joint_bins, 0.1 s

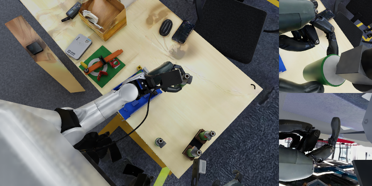R joints 20 0 0 -117 81 2 6, 324 -326 174, 55 -14 -82, 81 -15 57, 41, tips 23 92 131, 3 152 141, -23 94 76, -48 99 82, -69 120 74. L joints -18 -18 -9 -74 -38 -4 5, 473 6 235, 31 -87 -39, -95 -30 -9, 33, tips 20 -63 79, 9 -139 139, -18 -102 65, -33 -120 76, -54 -128 64. Camera 180 -41 901, 23 20 -95, 66 -75 0

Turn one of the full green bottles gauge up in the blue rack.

128 128 129 128 127 128 129 104 128 128 128 128 128 128 128 128 128 128 128 128 128 128 128 127 132 121 128 132 132 131 0 128 128 128 128 128 128 128 128 128 128 128 128 128 128 128
